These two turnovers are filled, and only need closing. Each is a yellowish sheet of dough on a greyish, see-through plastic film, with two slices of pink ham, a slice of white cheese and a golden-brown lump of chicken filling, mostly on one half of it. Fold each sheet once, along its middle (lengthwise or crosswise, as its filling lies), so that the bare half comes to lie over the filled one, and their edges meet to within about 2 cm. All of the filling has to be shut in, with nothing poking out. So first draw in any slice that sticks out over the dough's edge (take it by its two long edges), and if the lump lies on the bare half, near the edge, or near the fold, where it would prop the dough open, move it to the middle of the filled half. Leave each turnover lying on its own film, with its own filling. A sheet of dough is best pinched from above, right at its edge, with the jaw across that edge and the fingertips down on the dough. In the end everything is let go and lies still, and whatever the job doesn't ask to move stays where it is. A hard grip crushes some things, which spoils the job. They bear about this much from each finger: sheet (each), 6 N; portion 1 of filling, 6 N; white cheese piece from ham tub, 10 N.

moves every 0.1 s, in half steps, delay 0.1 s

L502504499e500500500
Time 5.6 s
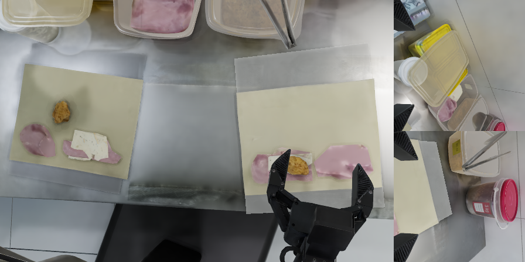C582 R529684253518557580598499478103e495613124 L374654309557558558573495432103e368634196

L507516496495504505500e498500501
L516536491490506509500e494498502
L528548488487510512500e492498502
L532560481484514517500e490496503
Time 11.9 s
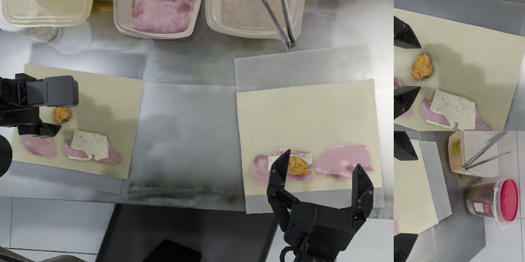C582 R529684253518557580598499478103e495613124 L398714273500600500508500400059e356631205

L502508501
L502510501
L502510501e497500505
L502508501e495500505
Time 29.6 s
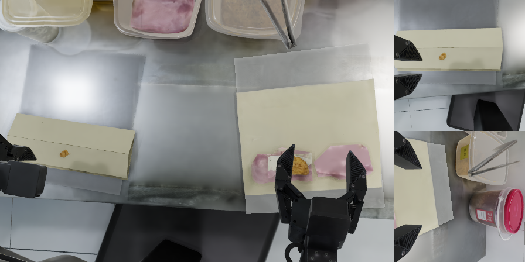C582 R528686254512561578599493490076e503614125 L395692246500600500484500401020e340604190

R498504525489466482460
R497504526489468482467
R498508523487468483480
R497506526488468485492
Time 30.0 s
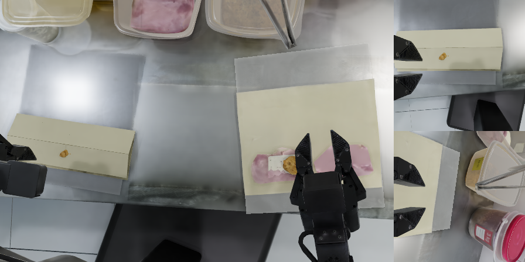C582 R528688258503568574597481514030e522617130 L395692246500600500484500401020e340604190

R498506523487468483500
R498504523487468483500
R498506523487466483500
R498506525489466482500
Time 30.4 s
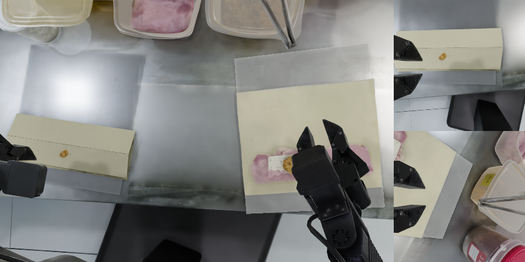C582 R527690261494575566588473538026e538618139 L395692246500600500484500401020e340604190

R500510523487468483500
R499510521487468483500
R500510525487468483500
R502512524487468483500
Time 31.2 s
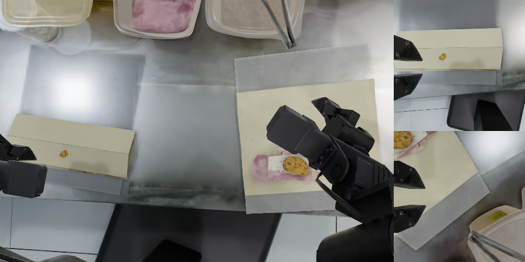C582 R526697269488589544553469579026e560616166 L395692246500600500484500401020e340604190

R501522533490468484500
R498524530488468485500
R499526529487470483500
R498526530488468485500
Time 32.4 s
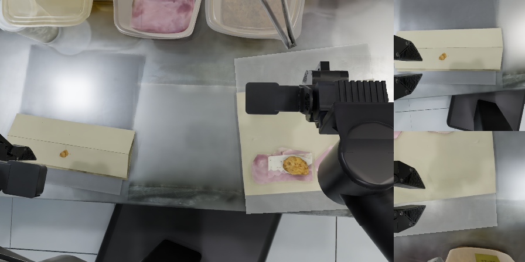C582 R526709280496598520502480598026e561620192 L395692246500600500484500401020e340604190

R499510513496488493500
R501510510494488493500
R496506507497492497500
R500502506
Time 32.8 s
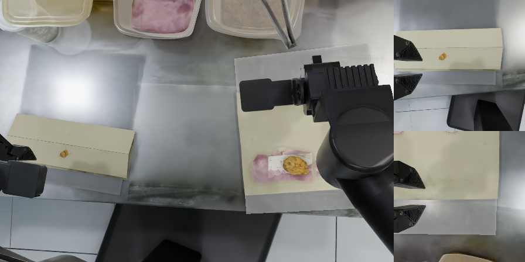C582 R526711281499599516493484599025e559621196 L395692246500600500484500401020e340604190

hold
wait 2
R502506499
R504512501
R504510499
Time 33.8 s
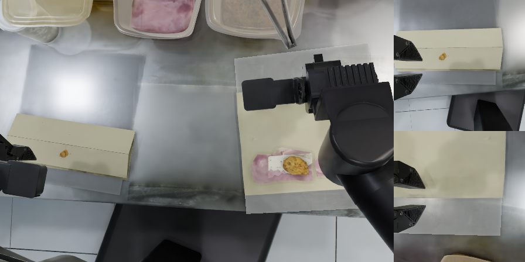C582 R527714282499599516493484598025e559621197 L395692246500600500484500401020e340604190

R498514499
R497512497
R499508498
R499504498
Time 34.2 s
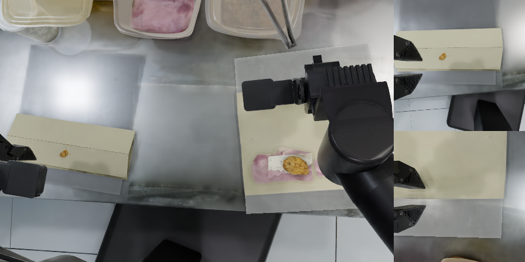C582 R527716282499599516493484598025e558622197 L395692246500600500484500401020e340604190

R498504499
R498506499
R498506499
R498506499
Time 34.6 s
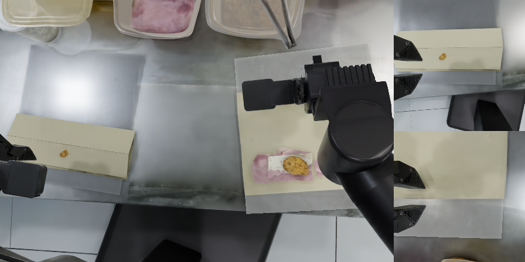C582 R527716282499599516493484598025e558622198 L395692246500600500484500401020e340604190

R498504499
R499504498
R499506498
R499506498
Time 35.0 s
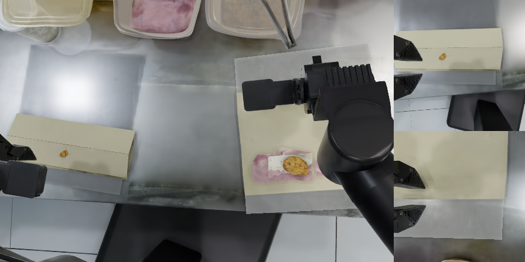C582 R527717283499599516493484598025e558623198 L395692246500600500484500401020e340604190

R498506499
R498506499
R498506499
R500500500
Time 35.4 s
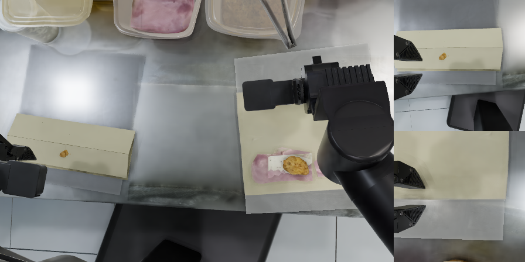C582 R527718283499599516493484598025e557623198 L395692246500600500484500401020e340604190

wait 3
R499500498
R497498497
R497498497498500501484
R499500496498500501484
R500498500500502500489
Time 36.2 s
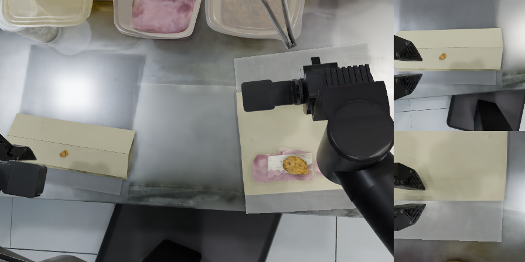C582 R526718282499599515492485598017e557623198 L395692246500600500484500401020e340604190

hold
R501484498
R501470496
R504450484
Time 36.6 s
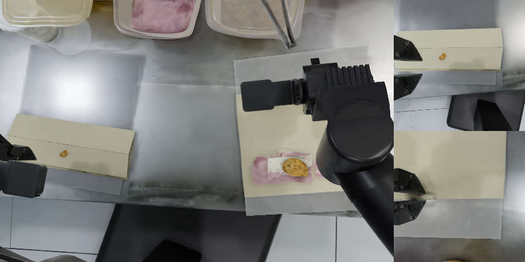C582 R526716281499599515493485599010e558622197 L395692246500600500484500401020e340604190

R505436472
R503458481
R501488496
R502500499
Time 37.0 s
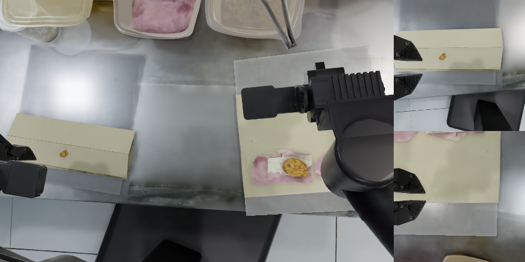C582 R527707278499599515493485599010e562619193 L395692246500600500484500401020e340604190

hold
hold
hold
hold
R498516509500500500514
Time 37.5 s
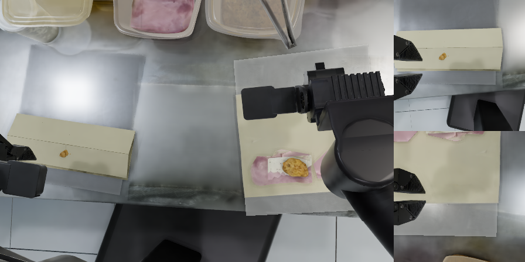C582 R527707278499599515493485599010e561619194 L395692246500600500484500401020e340604190

R497534519500500500514
R493540519500500500511
R493538512500498500505
R495534505
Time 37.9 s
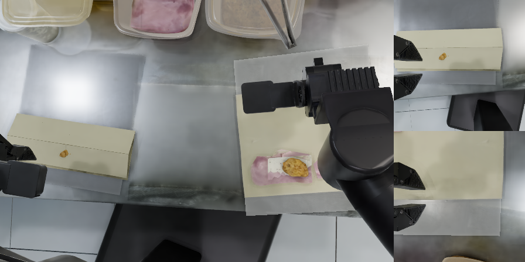C582 R527713281499599516493484599023e559622196 L395692246500600500484500401020e340604190

R498532501
R498520499500500500486
R495508497500500500486
R496502499500500500489
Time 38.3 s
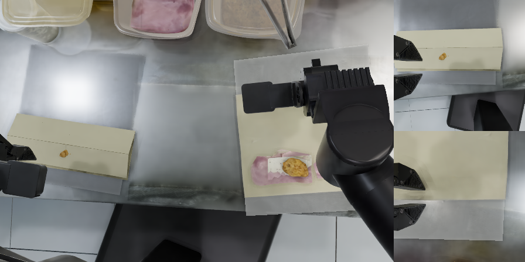C582 R527718281499599516493484598018e557623197 L395692246500600500484500401020e340604190

R496500499498500501495
R495486497
R497472497
R500450484
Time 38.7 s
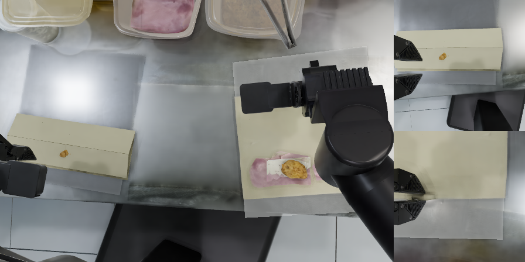C582 R526716281499599515493485599010e558623196 L395692246500600500484500401020e340604190

R505434472
R503458481
R501486496
R500500500
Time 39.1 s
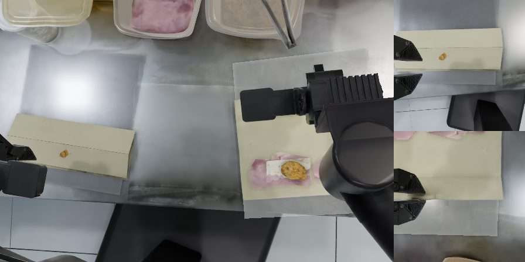C582 R526707277499599515493485599010e561619193 L395692246500600500484500401020e340604190

hold
R503480472496500499500
R504462445489500499500
R504456437487500499500
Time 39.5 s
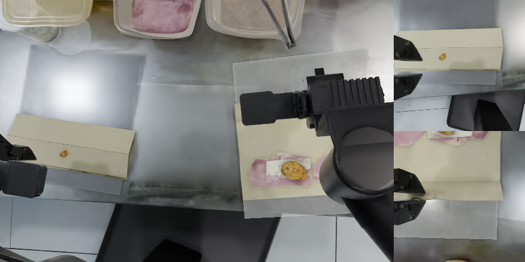C582 R527705273499599512493488599010e562618191 L395692246500600500484500401020e340604190

R504458439485500500500
R505464447485500500500
R503470458487500499500
R503486449494500500500
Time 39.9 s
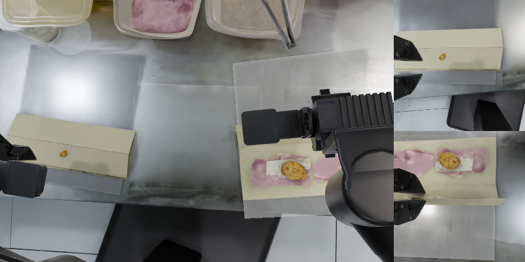C582 R527697261500600502493498600010e566613186 L395692246500600500484500401020e340604190

R506498436
R504504451
R502516454
R504526445
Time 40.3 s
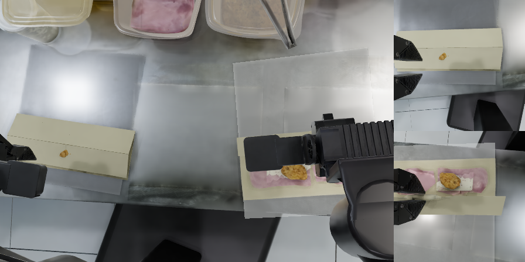C582 R528697252500600501493499600010e568609180 L395692246500600500484500401020e340604190

R503522448
R501530450
R502540452
R502536454
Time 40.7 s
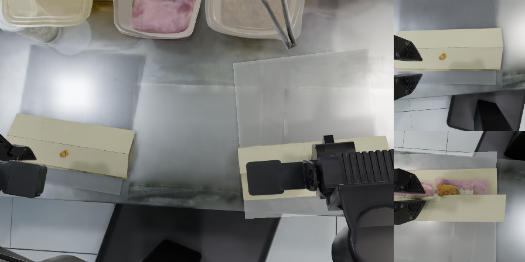C582 R529702243500600502493498600010e569606175 L395692246500600500484500401020e340604190

R501534465
R501534473
R501534471
R500528477
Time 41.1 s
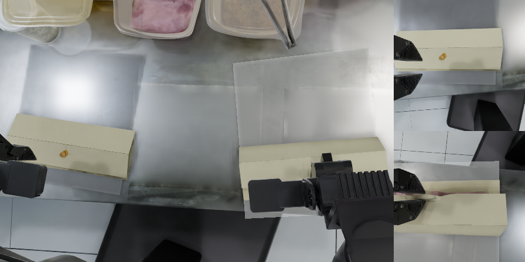C582 R529709237500600501493499600010e569606172 L395692246500600500484500401020e340604190

R500516485
R499514490
R498516494
R498516492
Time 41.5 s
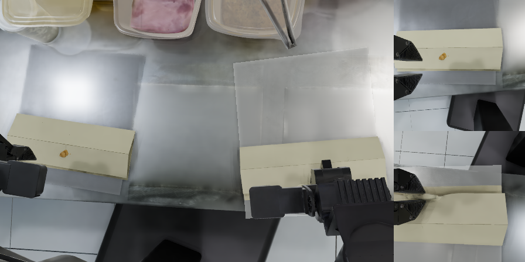C582 R530712234500600501493499600010e568606171 L395692246500600500484500401020e340604190

R498516494
R498516494
R498516492
R498510494
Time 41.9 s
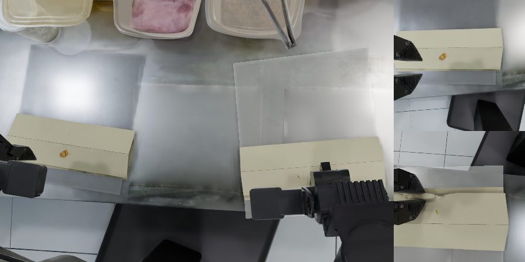C582 R530715234500600501493499600010e568607171 L395692246500600500484500401020e340604190

R498506494
R497502497
R497502497
R497502497
R497502497
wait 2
R500500500500500500511
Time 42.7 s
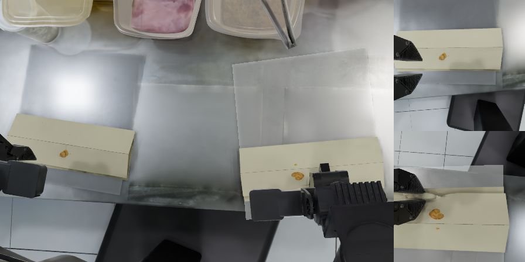C582 R530716233500600501493499600010e568607171 L395692246500600500484500401020e340604190

R500496500500500500511
R500478500500500500509
R501462502
R516434504
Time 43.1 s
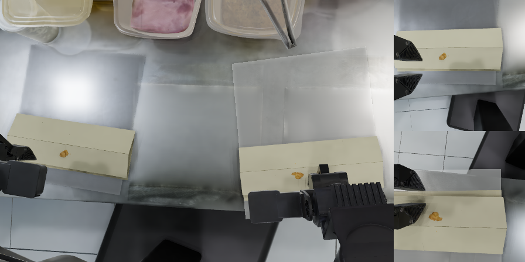C582 R529714232500600500493500600019e568605170 L395692246500600500484500401020e340604190

R528414505
R539404508
R537404507
R525442508
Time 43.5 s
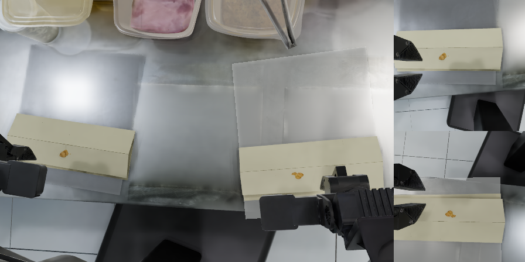C582 R533698231499600499493501600020e573594168 L395692246500600500484500401020e340604190

R513480509
R503496503
R503498503
R503498503
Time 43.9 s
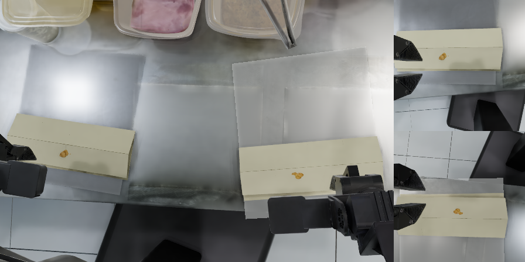C582 R535693232500600500493500600020e574589168 L395692246500600500484500401020e340604190

R501496504
R501498504
hold
hold
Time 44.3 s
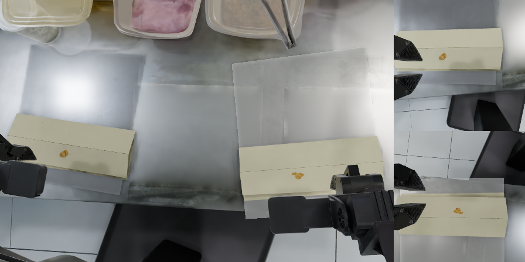C582 R536693232500600500493500600020e574589168 L395692246500600500484500401020e340604190

hold
hold
hold
hold
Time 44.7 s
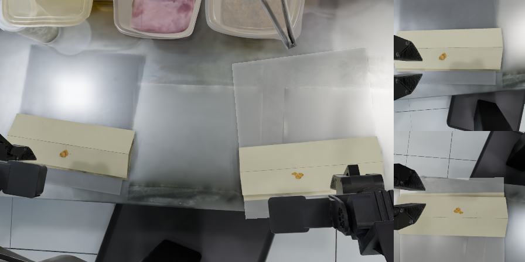C582 R536693233500600500493500600020e574589168 L395692246500600500484500401020e340604190

hold
hold
hold
hold
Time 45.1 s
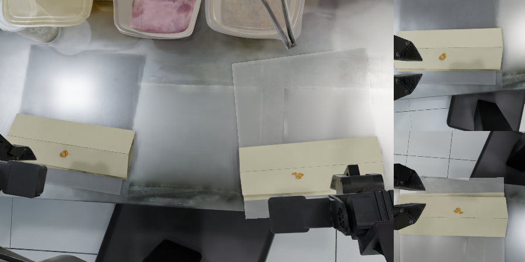C582 R536693233500600500493500600020e574589168 L395692246500600500484500401020e340604190

done
